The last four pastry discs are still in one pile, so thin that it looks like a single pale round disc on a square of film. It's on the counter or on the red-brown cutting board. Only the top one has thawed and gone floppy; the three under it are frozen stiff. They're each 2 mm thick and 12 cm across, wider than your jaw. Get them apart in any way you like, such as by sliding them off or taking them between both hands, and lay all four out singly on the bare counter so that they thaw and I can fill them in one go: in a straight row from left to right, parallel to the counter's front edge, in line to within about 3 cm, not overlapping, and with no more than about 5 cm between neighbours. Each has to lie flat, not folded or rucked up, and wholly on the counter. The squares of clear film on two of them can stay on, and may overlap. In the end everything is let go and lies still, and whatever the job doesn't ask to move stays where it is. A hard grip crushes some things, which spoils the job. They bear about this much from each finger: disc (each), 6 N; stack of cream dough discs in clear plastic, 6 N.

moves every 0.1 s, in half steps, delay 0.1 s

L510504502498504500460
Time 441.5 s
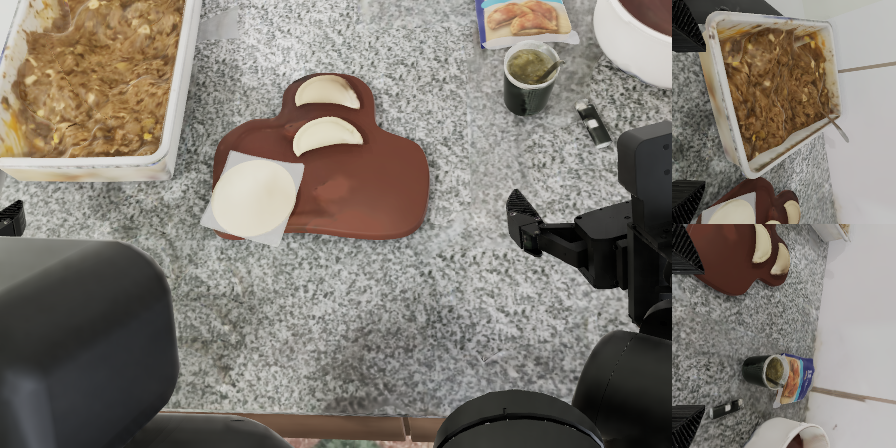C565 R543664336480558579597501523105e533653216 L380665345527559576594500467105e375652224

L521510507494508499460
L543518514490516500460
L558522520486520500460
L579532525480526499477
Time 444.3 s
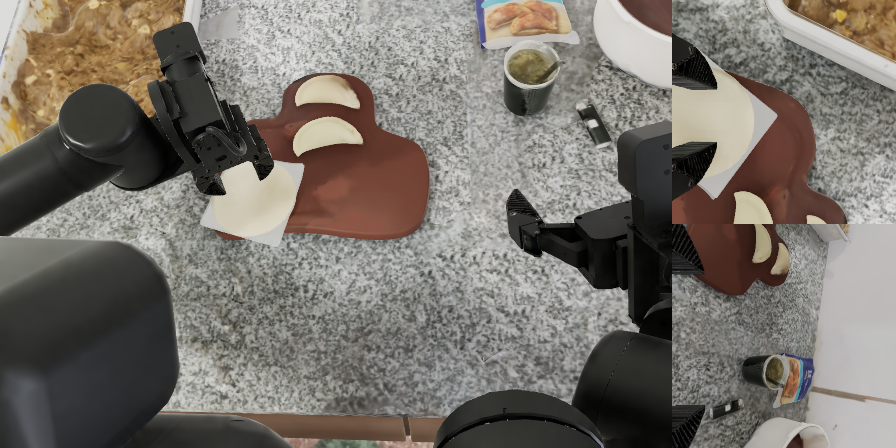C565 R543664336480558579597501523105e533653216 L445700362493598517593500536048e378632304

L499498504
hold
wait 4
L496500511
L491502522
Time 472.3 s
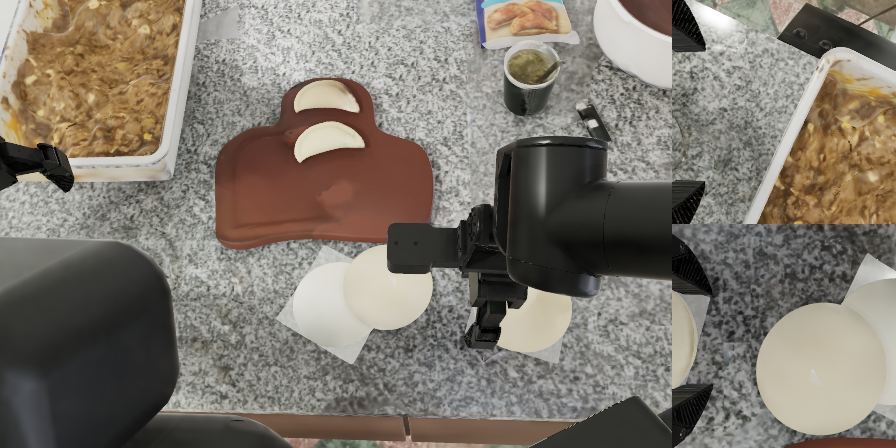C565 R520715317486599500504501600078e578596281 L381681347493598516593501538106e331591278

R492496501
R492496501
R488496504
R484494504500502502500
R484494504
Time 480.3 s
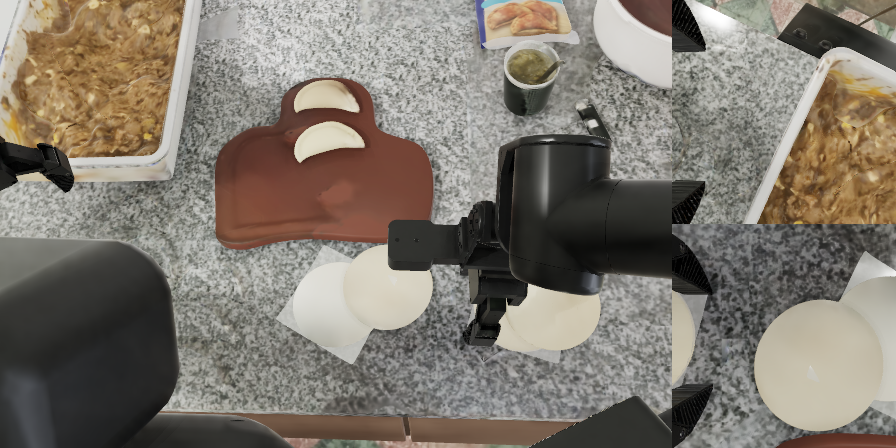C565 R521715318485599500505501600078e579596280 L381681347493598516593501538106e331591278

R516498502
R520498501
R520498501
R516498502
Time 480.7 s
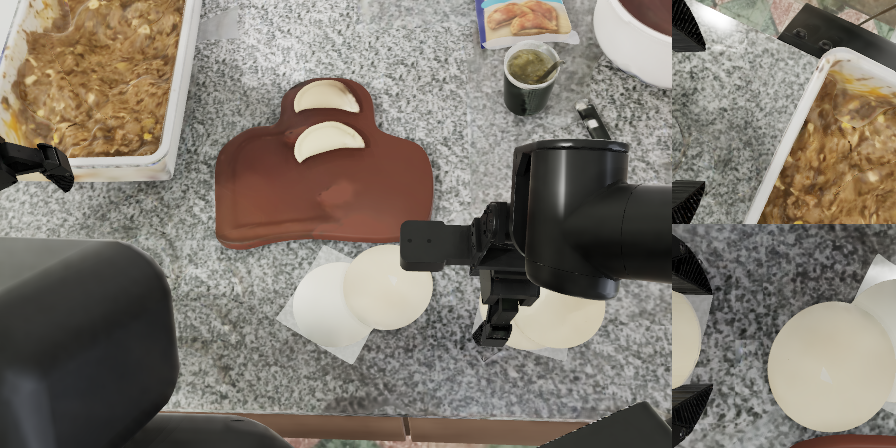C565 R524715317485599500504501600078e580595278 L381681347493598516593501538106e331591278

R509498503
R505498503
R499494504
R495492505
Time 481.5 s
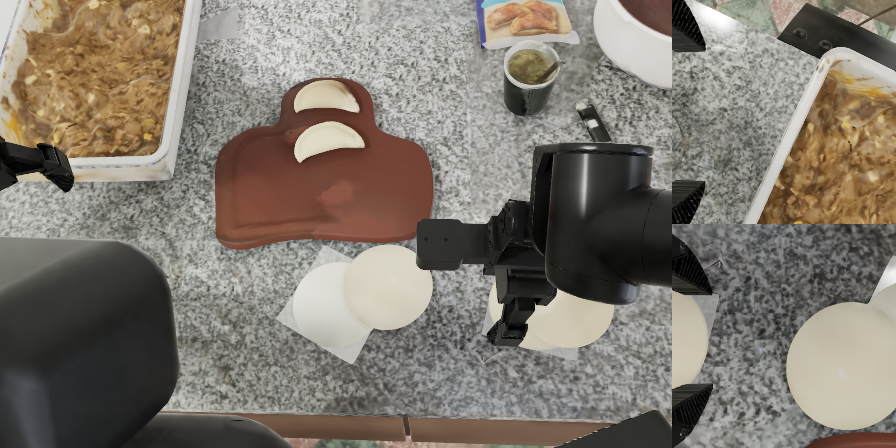C565 R529715317485599500504501600077e582594274 L381681347493598516593501538106e331591278

R531500501
R533498501
R535498501
R535498503
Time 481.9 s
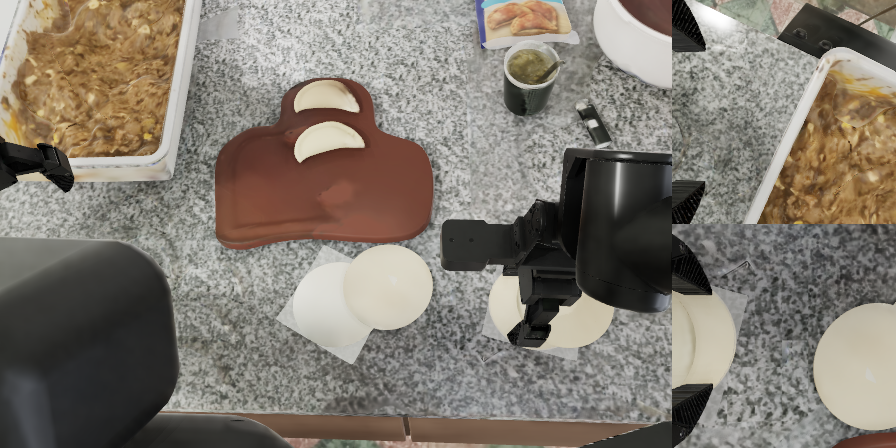C565 R535715316485599500504501600077e584593270 L381681347493598516593501538106e331591278

R519498503
R505498503
Re501506494
Re501506494
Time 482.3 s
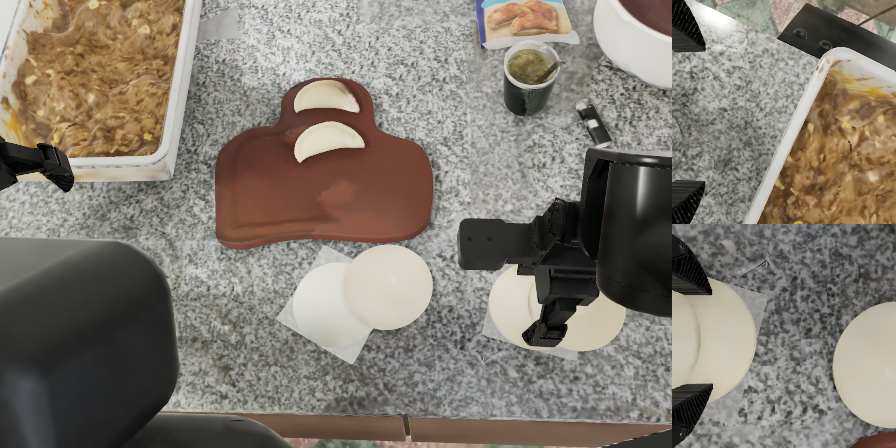C565 R539715316485599500505501600077e585593267 L381681347493598516593501538106e331591278

R496498503
R496498503
hold
hold
hold
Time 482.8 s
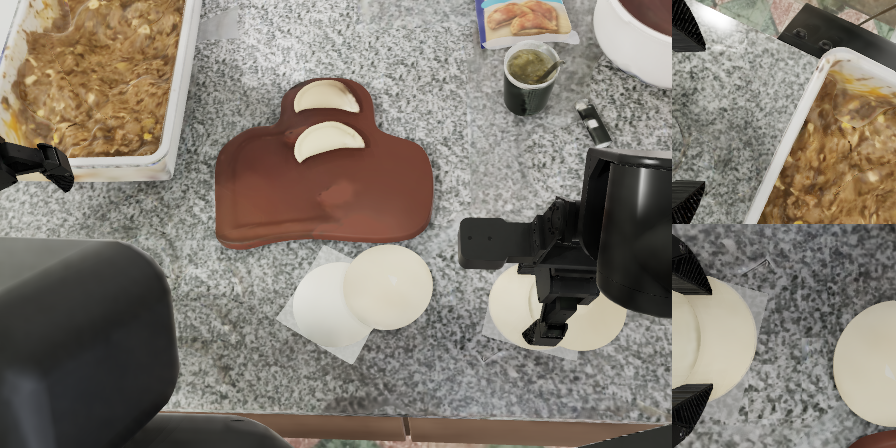C565 R539715317485599500505501600077e585594266 L381681347493598516593501538106e331591278

hold
hold
hold
R508500499
R514500500
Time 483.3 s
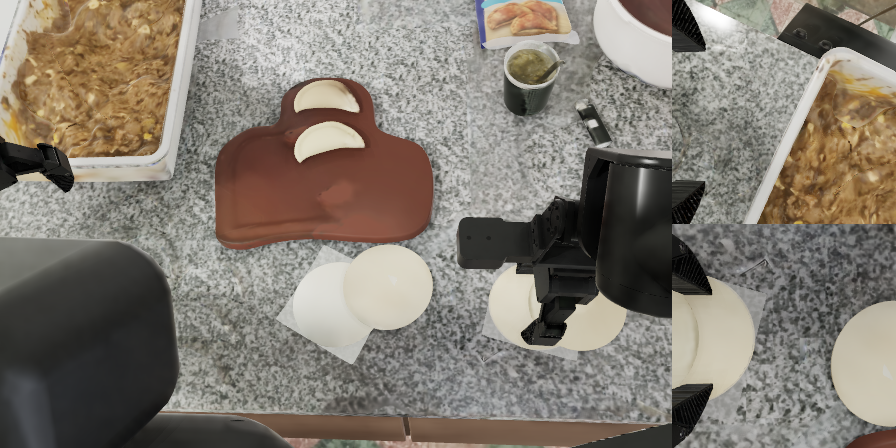C565 R539715317485599500504501600077e585594266 L381681347493598516593501538106e331591278

R526502498
R534502499
R540502498
R540502498
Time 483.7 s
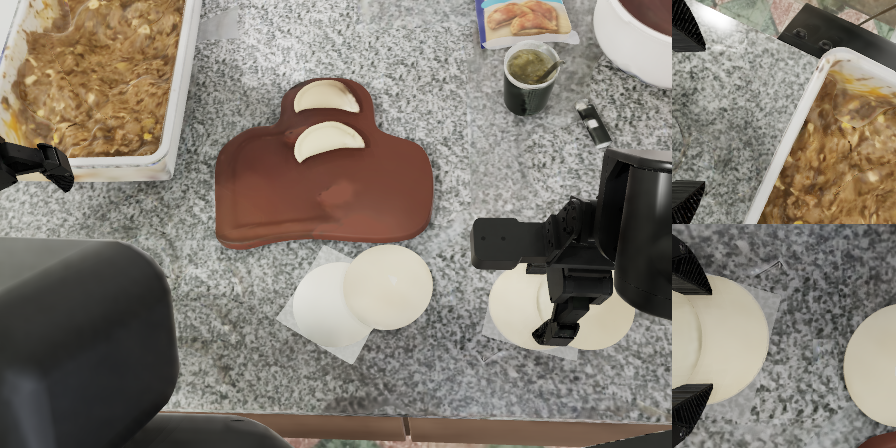C565 R543714317484599500504501600077e586593263 L381681347493598516593501538106e331591278

R540504498
R542506498
R542504498
R540502498
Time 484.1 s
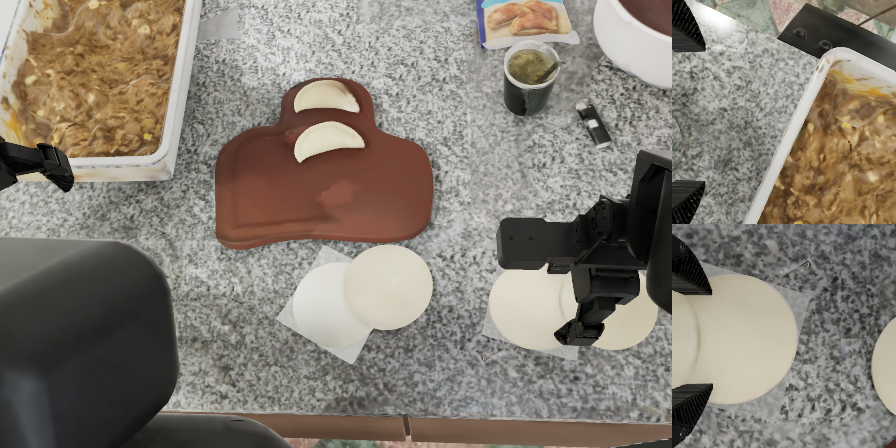C565 R549715316484599500504501600077e587593260 L381681347493598516593501538106e331591278

R536504497
R532502497
R528502498
R524502498
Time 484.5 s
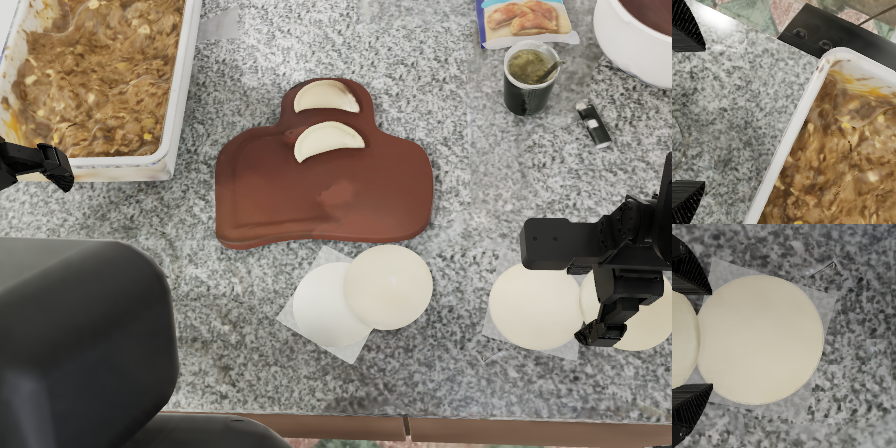C565 R555715316484599500504501600077e587593257 L381681347493598516593501538106e331591278

R518500499
R514500498
R508502501
R506502499
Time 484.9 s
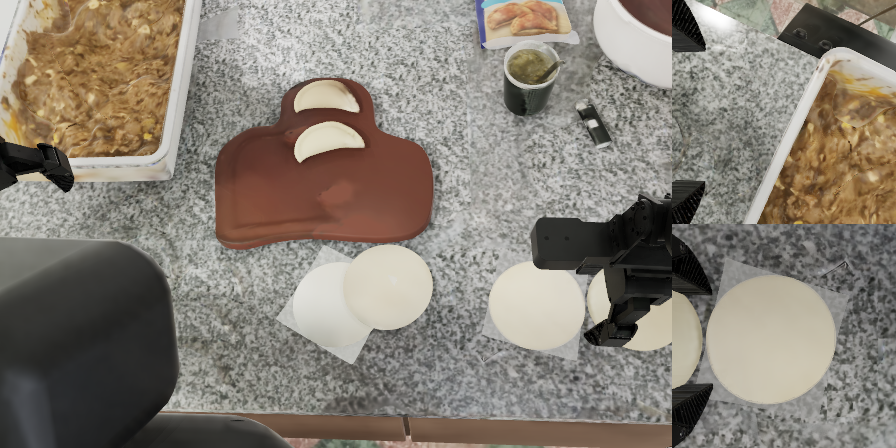C565 R558715316485599500504501600077e588592256 L381681347493598516593501538106e331591278

hold
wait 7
R496494501
R492490501
R492480501
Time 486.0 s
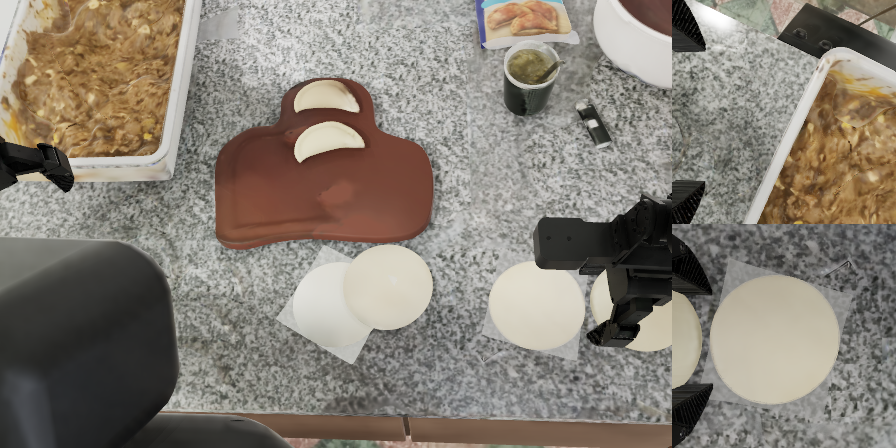C565 R558715316485599500505501600077e588592256 L381681347493598516593501538106e331591278

R494472503
R473466506
R449466510502496500500
R407468512502492502500
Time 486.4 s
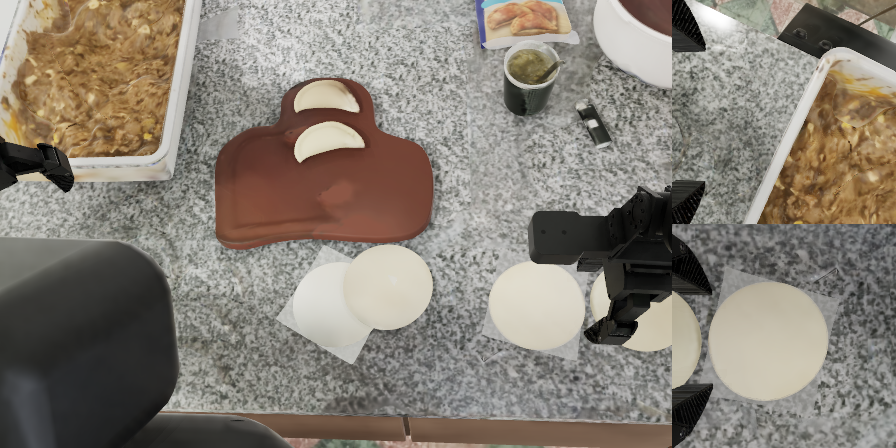C565 R555710315486599500505501600077e588592255 L381681347493598516593501538106e331591278

R377472514500490502500
R358478513500488502500
R361482515502488502500
R360488509500490502500e461530591
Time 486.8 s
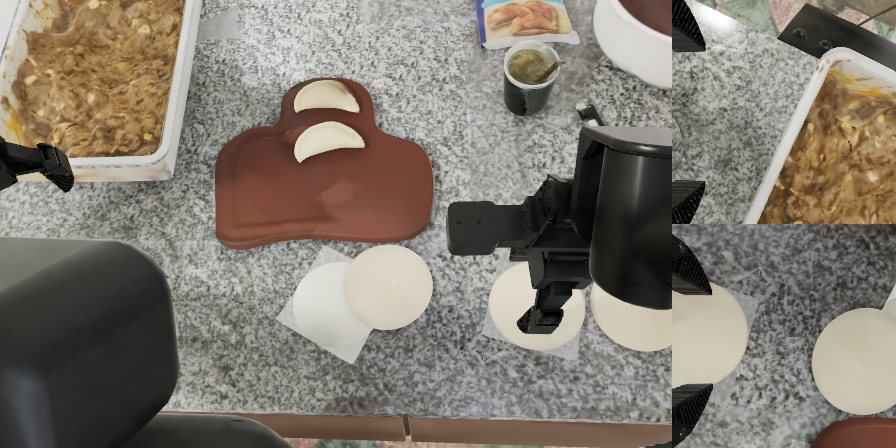C565 R533705318486599500500500600077e585592267 L381681347493598516593501538106e331591278

R362490509500490500500e451542592
R357496507500490502500
R357498507500488502500
R360506509498490502500
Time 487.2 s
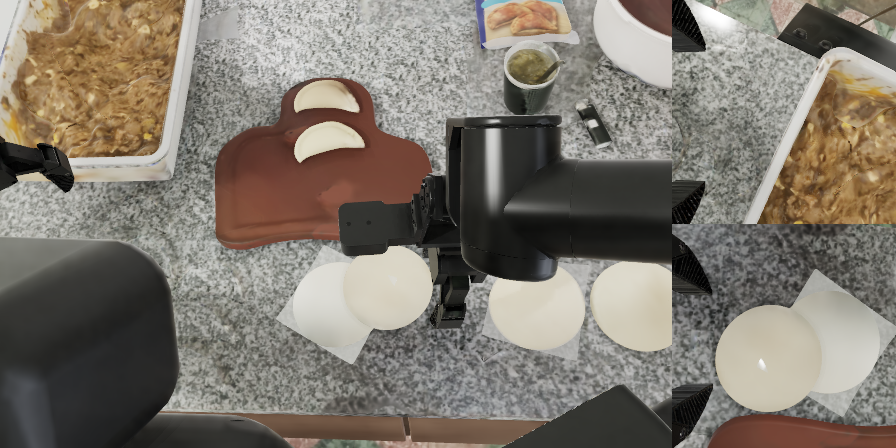C565 R506704320486599499495500600077e574599286 L381681347493598516593501538106e331591278

R362512513500490502500
R386522509500492502500e415562553
R408530504498494502500e426558533
R445538498
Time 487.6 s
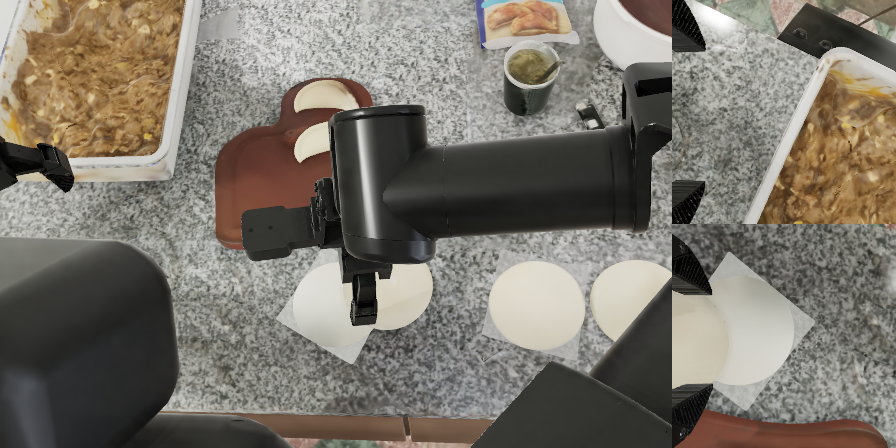C565 R482707323486599498489500599077e558609300 L381681347493598516593501538106e331591278

R471536498500496500500
R492526499
R495516495
R498508498
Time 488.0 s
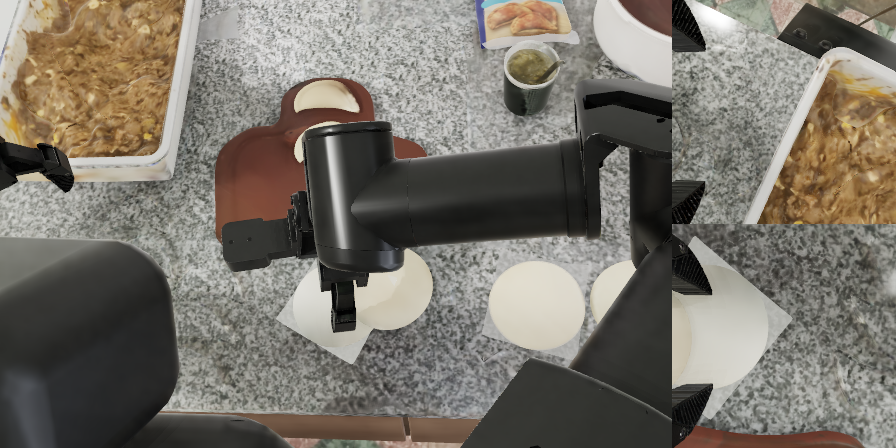C565 R477713323486599498487500599077e552614302 L381681347493598516593501538106e331591278

R496504499
R496500499
R495500497
R495500497
R495500497
hold
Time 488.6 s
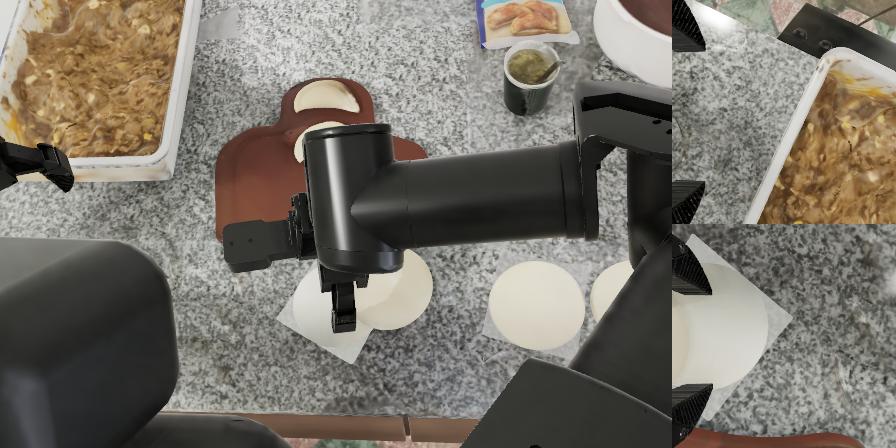C565 R477714323486599498487500599077e551614302 L381681347493598516593501538106e331591278

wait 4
R502502502
R504504501
R508504501
R516504500
R524504498
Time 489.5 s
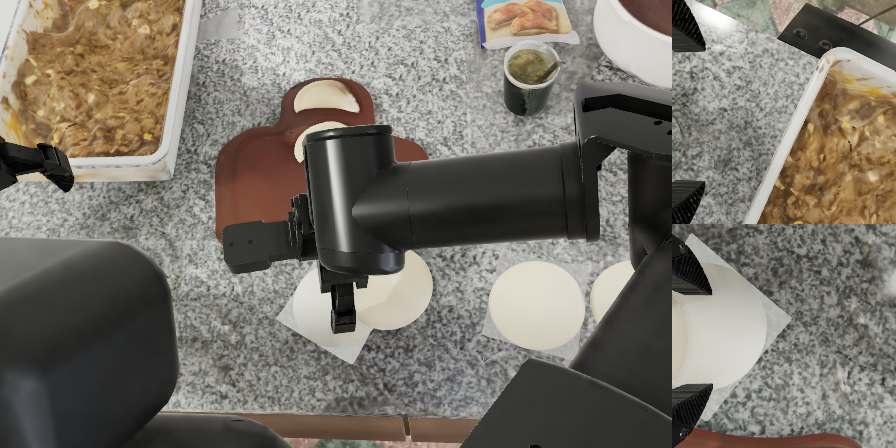C565 R477714323485599498486500599077e552614301 L381681347493598516593501538106e331591278

R530502496
R535500491
R539500488
R536502486
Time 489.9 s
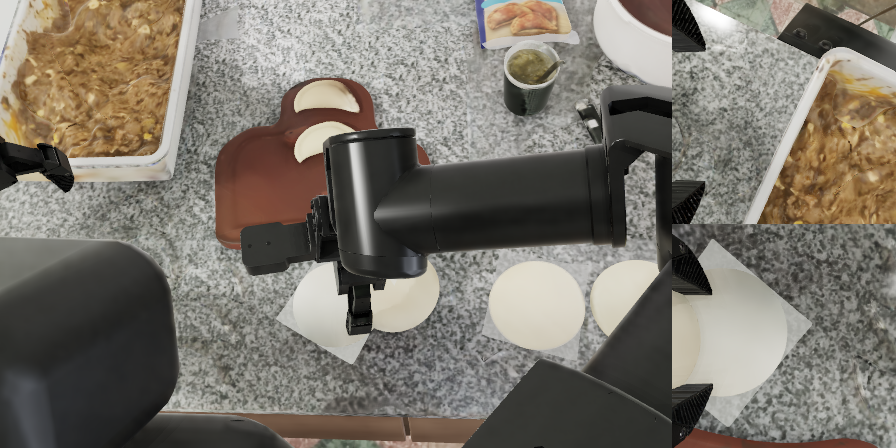C565 R482714322485599498487500599077e556613299 L381681347493598516593501538106e331591278

R536504486
R532504487
R535504489
R532504487
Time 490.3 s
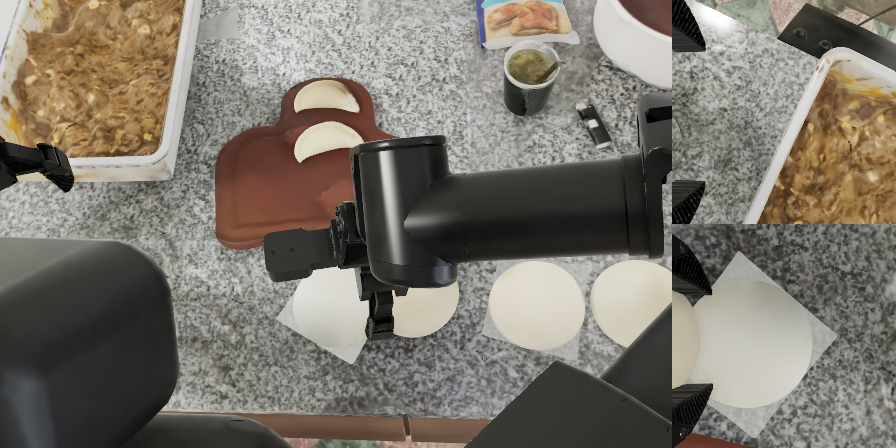C565 R488715320485599498486500599077e561611296 L381681347493598516593501538106e331591278

R532504487
R523502491
R517500493
R512500496
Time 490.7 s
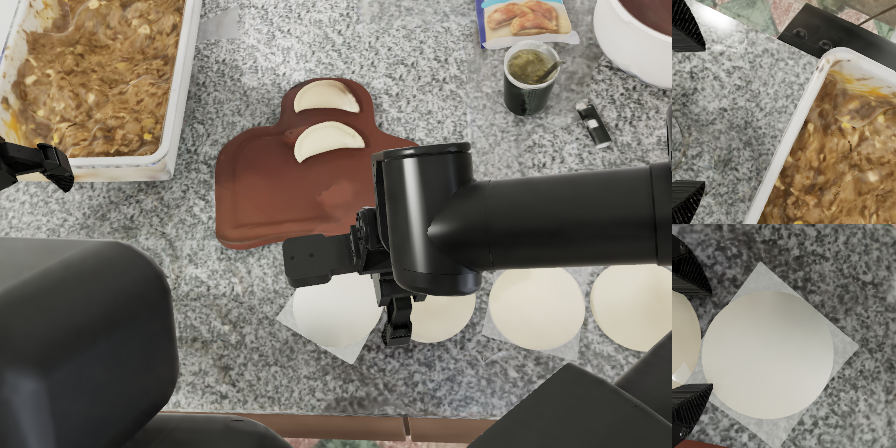C565 R493715318485599498487500599077e565609293 L381681347493598516593501538106e331591278

R508502497
R506502497
R506502497
R504502497
R504502497
R504502497
R504502499
hold
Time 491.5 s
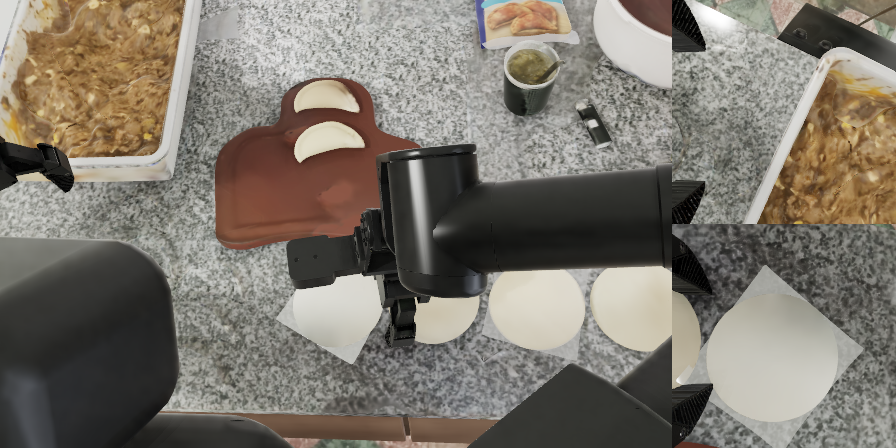C565 R494715318486599498486500599077e566609293 L381681347493598516593501538106e331591278

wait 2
R498494500
R494490499
R492478499
R490470501
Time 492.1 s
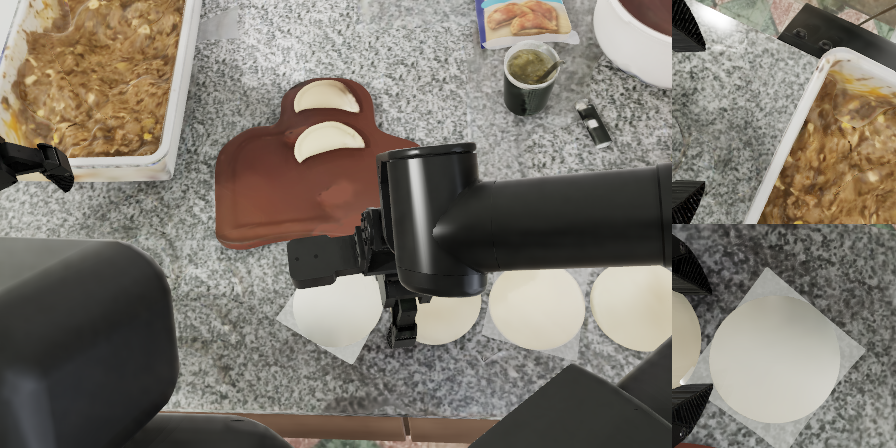C565 R494714317486599497487501599077e566608293 L381681347493598516593501538106e331591278

R497450505500500502509
R501434504500500502509
R511410508502500502517
R519394505502500502512
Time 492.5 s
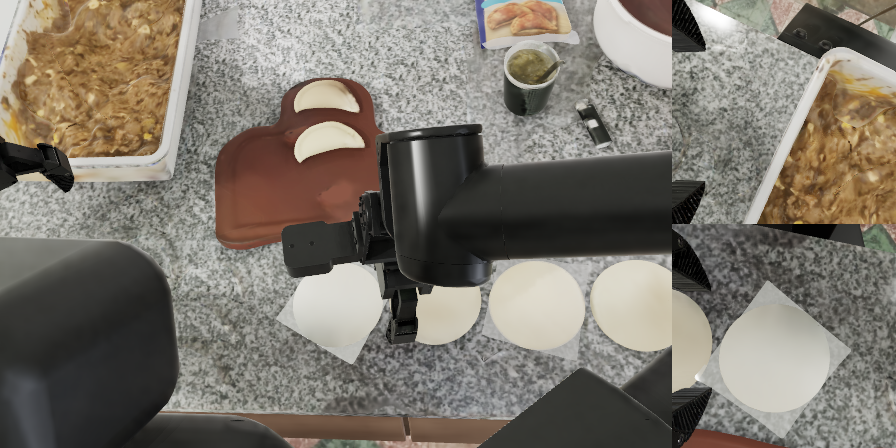C565 R495704317486599496487502599085e568603292 L381681347493598516593501538106e331591278

R526406508504500501517
R527426508504498501512
R523454505502500500508e524482472
R515472504e515494480
